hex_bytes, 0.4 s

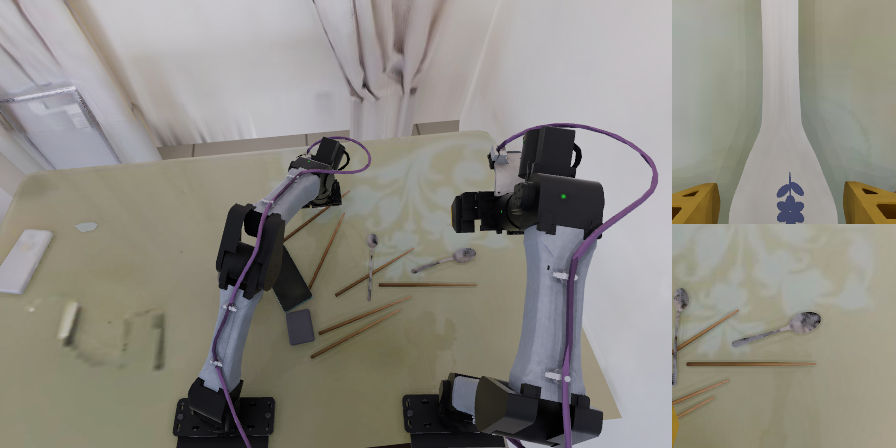R 254 611 376, 0 88 48, 100 0 1, 93. L -65 902 614, -5 92 40, 99 0 11, 51. Camera 915, -2 86 51, 100 2 0

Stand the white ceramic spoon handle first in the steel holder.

8008008008008008000007FF7FA8018017FC7F87E5
